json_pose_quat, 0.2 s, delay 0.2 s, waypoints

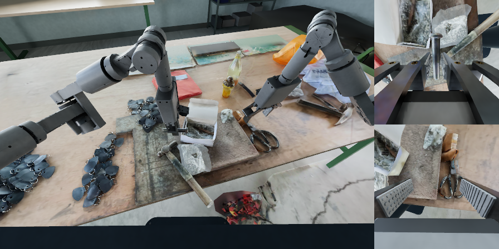R 482 -265 154, 16 7 -98, 38 -93 0, 81. L 423 40 158, 7 -7 -100, -100 7 -7, 19. Base. Head 0 50. Camera 61 0 621, 64 0 -77, -1 -100 0
{"right": {"position": [0.482, -0.265, 0.154], "rotation": [0.018, -0.978, -0.190, -0.087], "gripper": 0.081}, "left": {"position": [0.423, 0.040, 0.158], "rotation": [0.001, 0.680, -0.731, 0.049], "gripper": 0.019}, "base": [0.000, 0.000, 0.000], "head": [0.000, 0.873]}

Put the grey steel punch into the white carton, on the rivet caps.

{"right": {"position": [0.481, -0.265, 0.153], "rotation": [0.018, -0.978, -0.191, -0.088]}, "left": {"position": [0.429, 0.033, 0.157], "rotation": [0.005, 0.681, -0.731, 0.044], "gripper": 0.000}}
